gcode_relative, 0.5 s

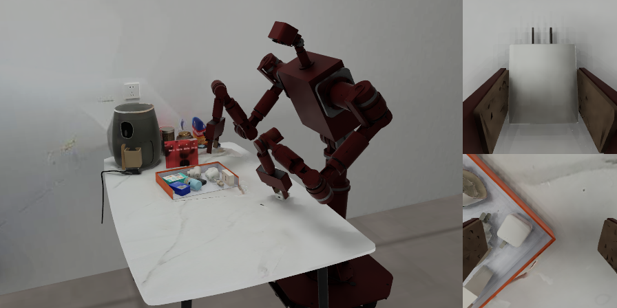R 372 -289 120, 12 -10 -99, -62 -78 0, 74. L 191 107 24, -46 -18 -87, -37 93 0, 41. Camera 986 1678 841, -32 -88 -34, -94 34 0

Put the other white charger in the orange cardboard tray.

T2 G91 G1 X-0.2 Y1.4 Z27.9 A0.0 B0.0 C0.0 S30.4
